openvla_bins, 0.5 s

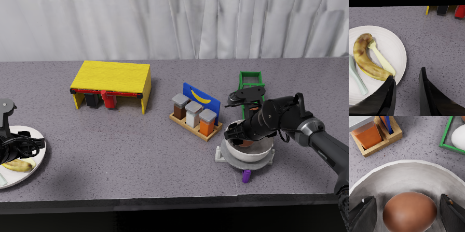R 188 50 872, -14 30 94, 96 -20 21, 65. L -339 58 722, -11 -3 99, 99 -9 10, 30. Camera 726, 0 -72 -69

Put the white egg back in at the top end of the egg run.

127 116 116 128 128 128 164 128 128 128 128 128 128 78
